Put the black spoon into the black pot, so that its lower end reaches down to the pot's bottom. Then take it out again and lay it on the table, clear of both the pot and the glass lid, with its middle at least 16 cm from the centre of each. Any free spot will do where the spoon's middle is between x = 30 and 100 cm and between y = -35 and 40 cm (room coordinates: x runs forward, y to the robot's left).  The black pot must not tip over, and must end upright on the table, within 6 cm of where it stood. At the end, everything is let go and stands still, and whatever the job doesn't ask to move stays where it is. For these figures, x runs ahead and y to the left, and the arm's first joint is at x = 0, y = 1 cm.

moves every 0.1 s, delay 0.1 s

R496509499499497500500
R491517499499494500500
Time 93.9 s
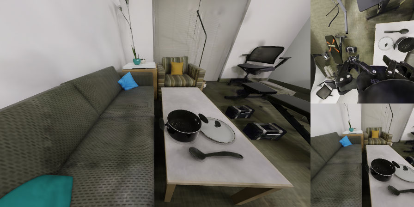C533 R663470324522597511403521511089e628375202

R482537497497488501500
R473552497496482501500
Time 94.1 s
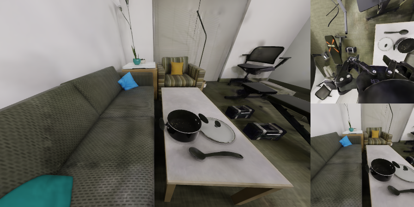C533 R662473323521597510402521508089e628375204

R467566496496477502500
R463574495495475503500
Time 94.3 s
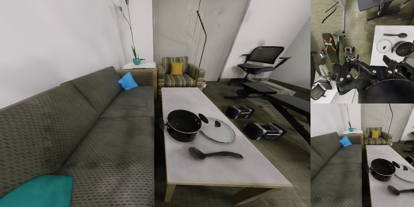C533 R659479323520597510402520501089e628375205

R462577494495473504500
R462577495495473505500
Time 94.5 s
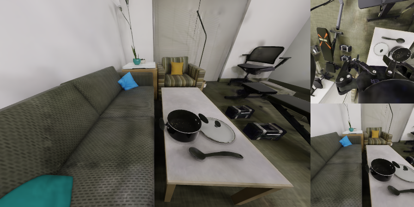C533 R653490322518598509403519488089e628375209

R462576496496473506500
R463576496497473507500
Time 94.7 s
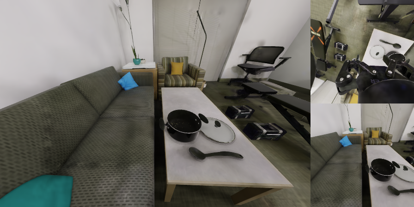C533 R646505321514599508406516471089e627376217

R464576496497473507500
R465577496497473507500
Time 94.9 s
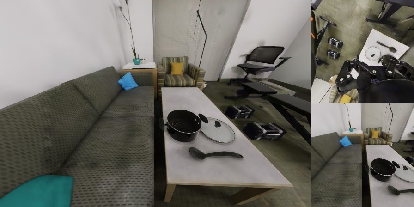C533 R640516320509599508410512458089e627378224

R466577497498473507500
R465578498498473507500
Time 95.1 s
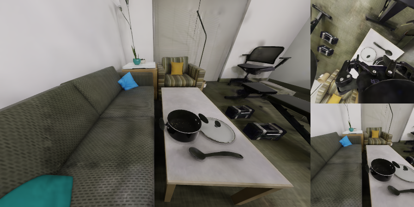C533 R635527319505600507416508446089e625380233

R465579499499473508500
R466579500500474508500
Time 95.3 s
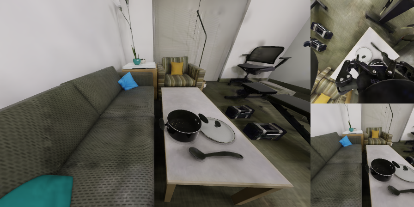C533 R628539317500600506424504435089e625384242

R469579502501474509493
R470580504501474509493
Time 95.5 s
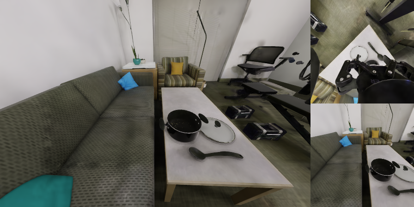C533 R623550316495600505433501425087e626390252

R469581505502474510489
R468582506503475511494
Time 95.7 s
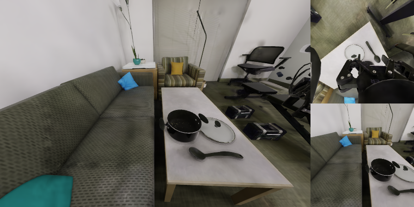C533 R619561315491600503444498417080e630398261

R467583506504474511489
R467583507505474512494
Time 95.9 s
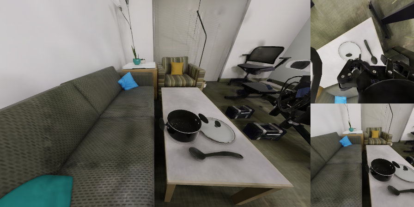C533 R614572314485599502455495411074e634408269

R468584507506474512489
R468584508506475513494
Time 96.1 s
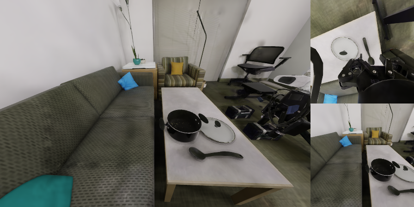C533 R609584313480598501468494406069e639419275

R473577509507478512487
R476569510507481511493
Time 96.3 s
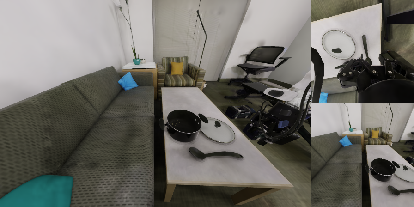C533 R605595312475597499480494402062e643431280

R482554511507485510494
R486542511506488508500
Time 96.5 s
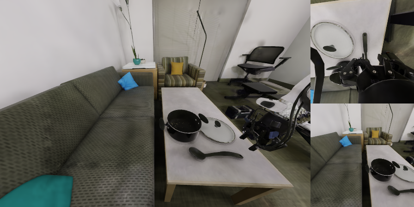C533 R603603312472596499486495401056e646439281

R490526512505491506500
R494516511505494504500
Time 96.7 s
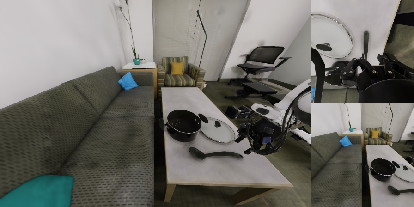C533 R601610313468595499493497400056e649448282

R495507509504496503500
R496501507503497503500
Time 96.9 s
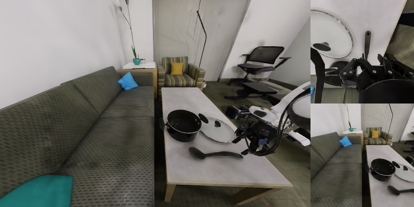C533 R601612314467594500494498400056e650451282

R497498505502498502500
R498497504502498502500
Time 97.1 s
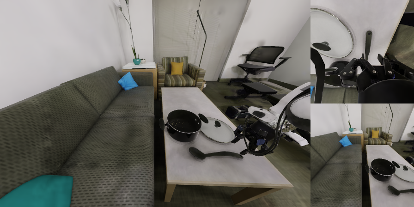C533 R600612314467594500495498400056e650451282

R499498503502498502500
R499498502
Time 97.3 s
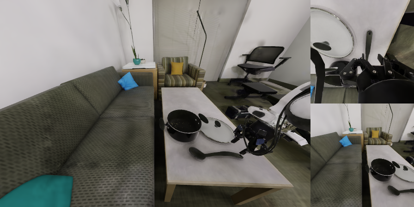C533 R600612315467594500495499400056e650451282

R499498502
hold
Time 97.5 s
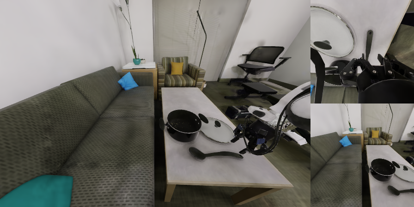C533 R600612315466594501496499400056e651452282

hold
hold
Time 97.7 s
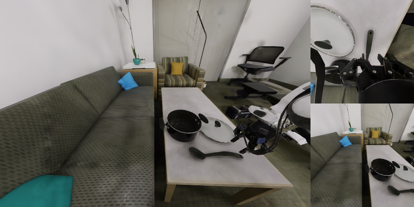C533 R600612315465594501496500400056e652452282

hold
hold
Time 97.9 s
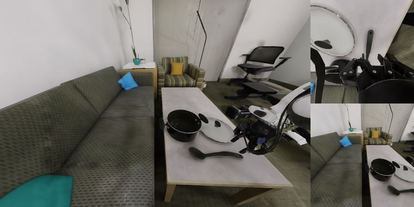C533 R600612315465594501496500400056e652452282

hold
hold
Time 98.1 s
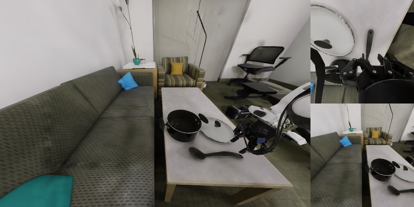C533 R600612315465594501496500400056e652452282

hold
R498506500
R495511500
R491524500
R488536501
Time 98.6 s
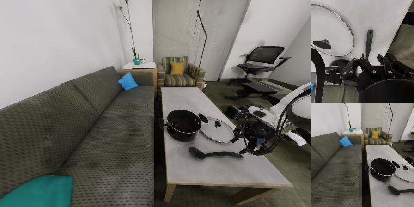C533 R599613314465593501496499400056e652454282

R489545502
R492550503
